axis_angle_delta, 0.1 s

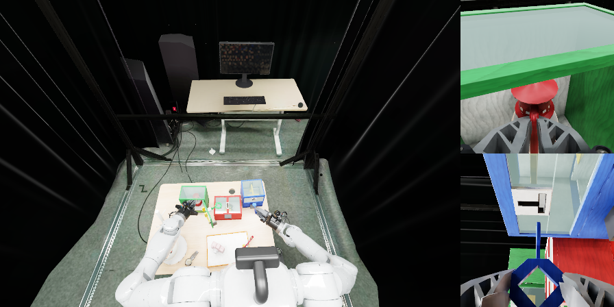R 423 -94 120, 64 77 0, 0 0 -100, 40. L 502 300 133, 84 -35 -42, -39 -92 0, 3. Camera -57 72 1274, 64 -1 -77, -3 -100 -1

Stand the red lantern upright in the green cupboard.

right position: 0.0 0.0 0.0; gripper: 0.0
left position: 0.3 -0.1 -0.2; rotation: 0.47 0.76 0.45 0.1; gripper: 0.0
